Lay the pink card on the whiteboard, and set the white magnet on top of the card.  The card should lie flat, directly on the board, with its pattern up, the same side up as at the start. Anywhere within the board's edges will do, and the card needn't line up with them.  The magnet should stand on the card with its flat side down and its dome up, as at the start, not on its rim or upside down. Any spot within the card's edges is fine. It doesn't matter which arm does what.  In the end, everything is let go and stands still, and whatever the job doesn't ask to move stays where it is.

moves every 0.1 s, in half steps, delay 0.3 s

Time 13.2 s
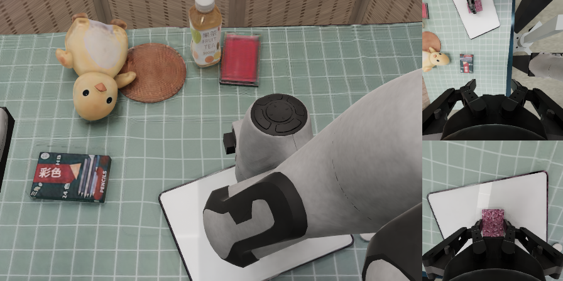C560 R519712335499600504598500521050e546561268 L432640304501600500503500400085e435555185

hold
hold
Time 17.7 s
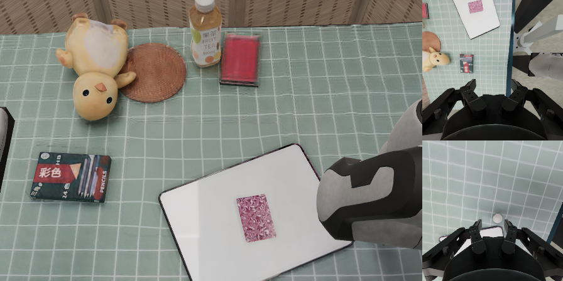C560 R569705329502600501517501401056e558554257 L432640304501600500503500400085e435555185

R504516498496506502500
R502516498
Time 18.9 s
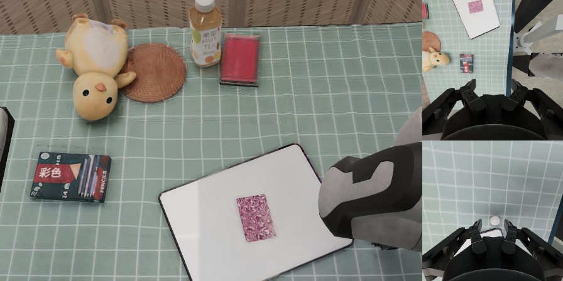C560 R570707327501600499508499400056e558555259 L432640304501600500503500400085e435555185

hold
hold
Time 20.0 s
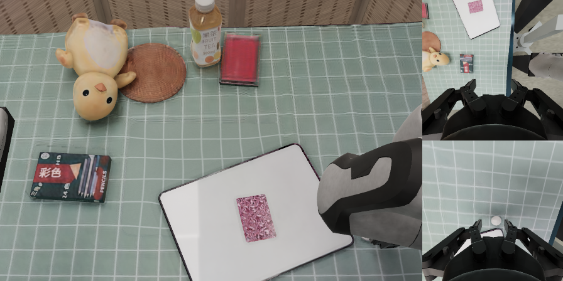C560 R569708328501600499509499400056e558555260 L432640304501600500503500400085e435555185

R502520492
R502516494
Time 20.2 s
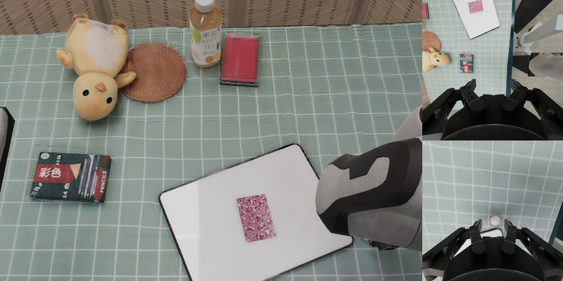C560 R569709327500600498509498400056e557556261 L432640304501600500503500400085e435555185

R504518496
R504520498
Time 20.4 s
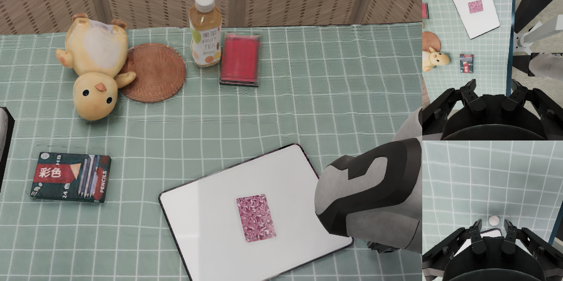C560 R569710326500600497509497400056e557556262 L432640304501600500503500400085e435555185

R504518498
R504520498
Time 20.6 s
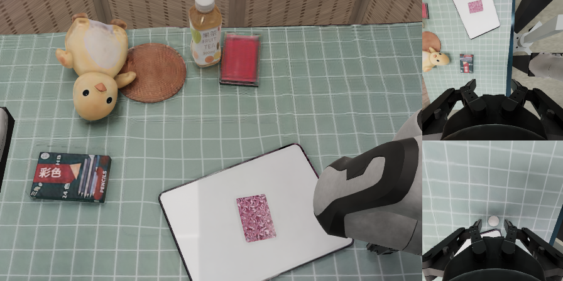C560 R569711326500600497509497400056e557556263 L432640304501600500503500400085e435555185

R504520500
R504516502
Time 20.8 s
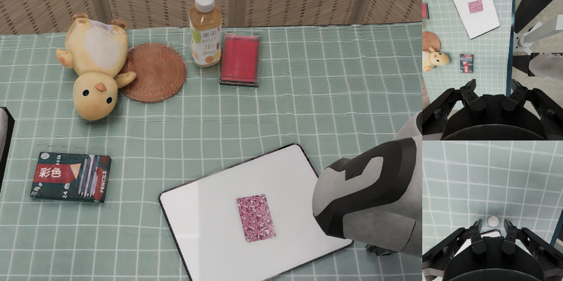C560 R569712326500600497509497400056e557557263 L432640304501600500503500400085e435555185

R506518502
R506520502
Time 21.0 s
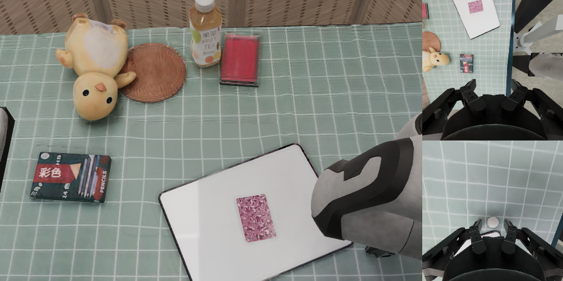C560 R569713326500600497509497400056e557557264 L432640304501600500503500400085e435555185

R506520502
R506526500
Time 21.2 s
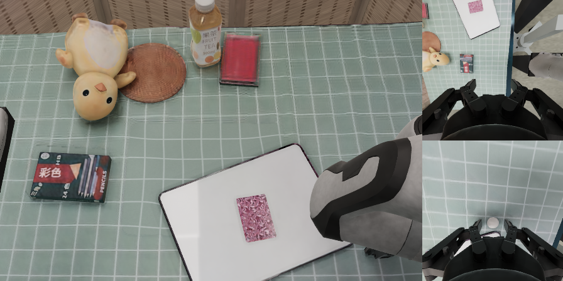C560 R569714326500600498509498400056e557558265 L432640304501600500503500400085e435555185

R500500500500500500500
hold
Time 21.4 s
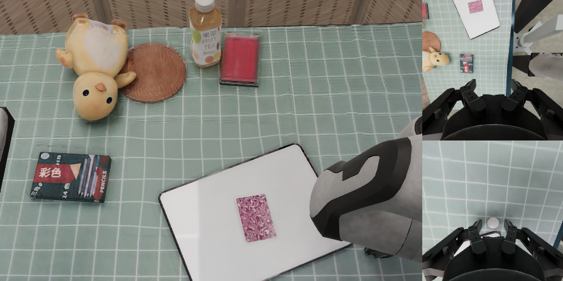C560 R569714326499600498509498400056e557558265 L432640304501600500503500400085e435555185

R500498500
hold
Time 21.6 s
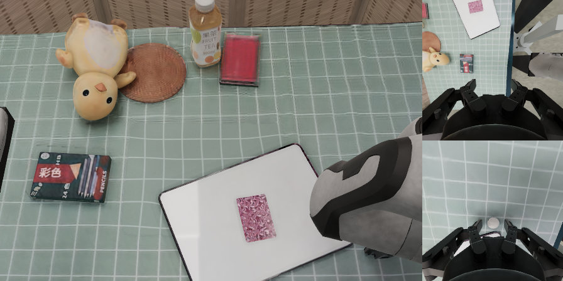C560 R569714326499600498509498400056e557558265 L432640304501600500503500400085e435555185

R500494498
R500488500
R500488500500500500492
R500486498500500500492
R500488496500500500460
R500490492498500500466
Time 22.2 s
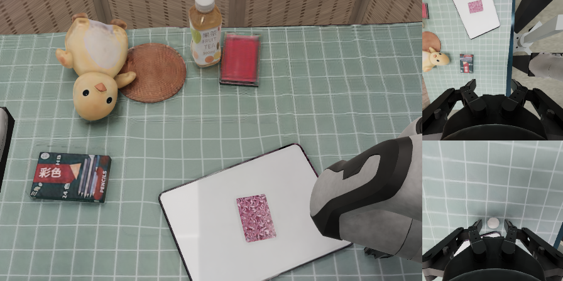C560 R568714326499600498509498400055e557558265 L432640304501600500503500400085e435555185

R502492492500500498469
R503494488498500498479
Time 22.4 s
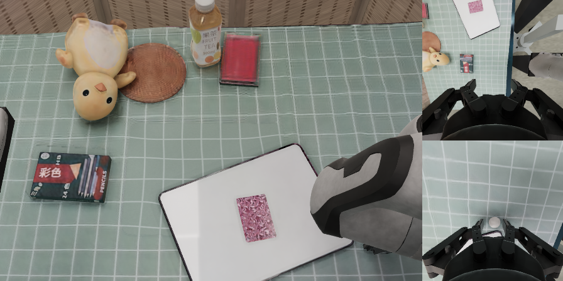C560 R568713327499600498509499400046e557558265 L432640304501600500503500400085e435555185

R503494488498500498488
R503492488498500498488
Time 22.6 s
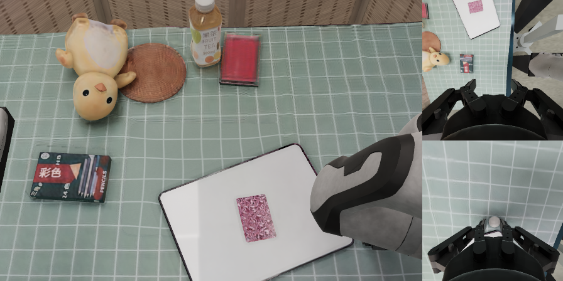C560 R568713327498600499509499400031e558558265 L432640304501600500503500400085e435555185

R503488488498500498488
R502482490
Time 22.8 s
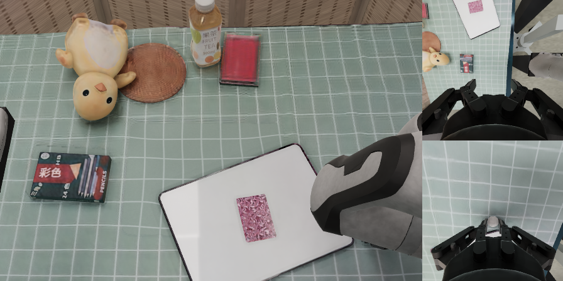C560 R568713327498600499509499400026e558558265 L432640304501600500503500400085e435555185

R500474492
R498464494
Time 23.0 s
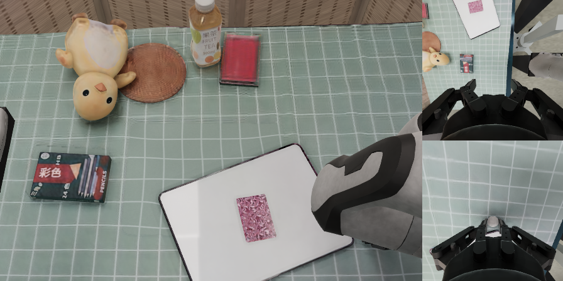C560 R568713327498600498509498400026e558557264 L432640304501600500503500400085e435555185

R496460496
R496458496
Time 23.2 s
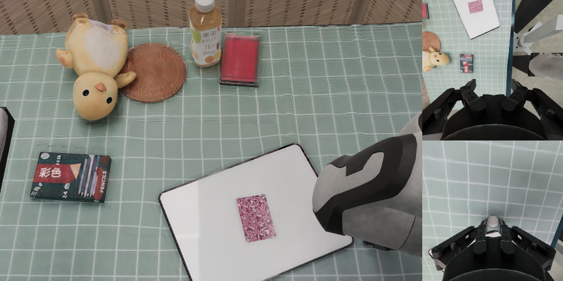C560 R569712326499600497510497401026e558557264 L432640304501600500503500400085e435555185

R494466494
R496476494
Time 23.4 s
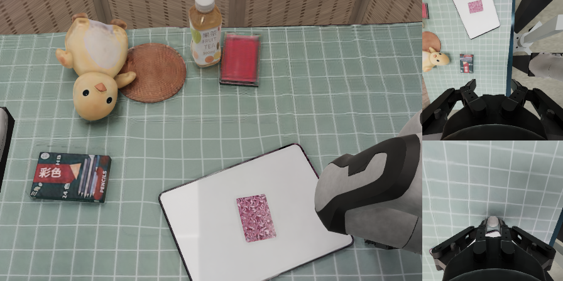C560 R569711326499600497510497401026e558556263 L432640304501600500503500400085e435555185

R496484492
R496490492
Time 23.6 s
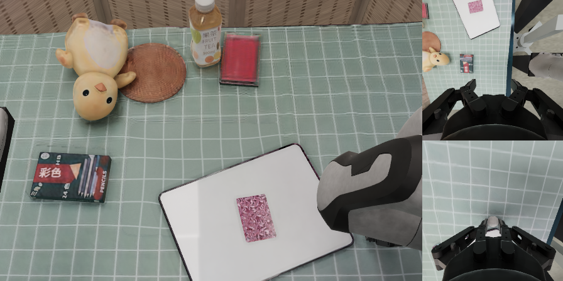C560 R569709327499600497510497401026e558555261 L432640304501600500503500400085e435555185

R496492494
R496492494
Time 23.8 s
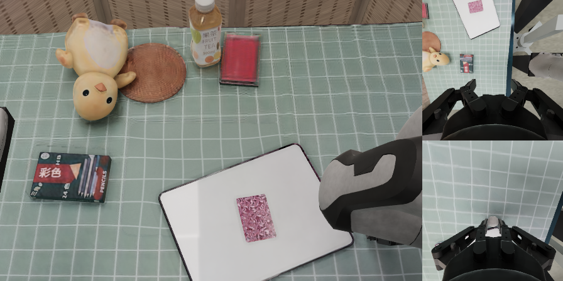C560 R569707327499600497510497401026e558555259 L432640304501600500503500400085e435555185

R496492496
R498492498
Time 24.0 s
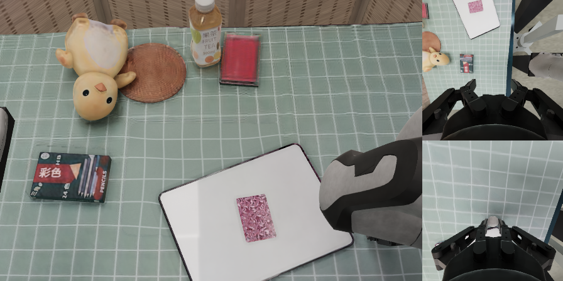C560 R569707326499600497510497401026e558555259 L432640304501600500503500400085e435555185

R500496500
hold
